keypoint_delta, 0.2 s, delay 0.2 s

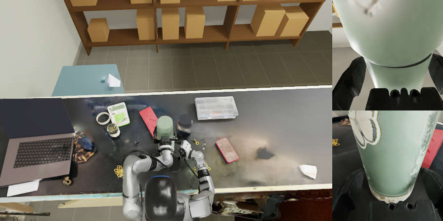R 5 1082 482, -90 14 42, 42 1 91, 83. L -24 858 490, -3 -1 100, -100 0 -3, 82. Camera 1148, -2 82 57, 100 2 0

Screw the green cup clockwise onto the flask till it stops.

R501500500502501506496501494 L458504506606497519571498452
